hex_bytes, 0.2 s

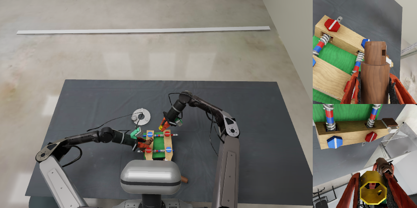R 17 955 389, -53 69 -50, 26 -43 -87, 26. L -73 988 302, 86 51 -5, 23 -48 -85, 29. Camera 1212, -1 87 50, 100 2 0

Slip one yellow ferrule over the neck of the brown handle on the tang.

7B78548517F57C0827FFF800800800800800800FFF
